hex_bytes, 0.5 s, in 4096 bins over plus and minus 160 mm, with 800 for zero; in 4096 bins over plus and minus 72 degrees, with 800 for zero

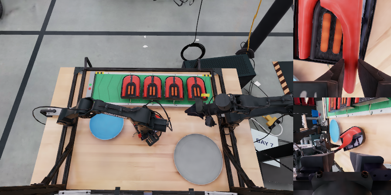R 205 831 293, -86 50 2, 50 86 -1, 36. L -17 936 219, 0 100 -2, 60 -2 -80, 16. Camera 1034, 0 91 41, 100 0 0

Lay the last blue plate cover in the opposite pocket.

8008008008008008008C68988708887E47FF88EDB5
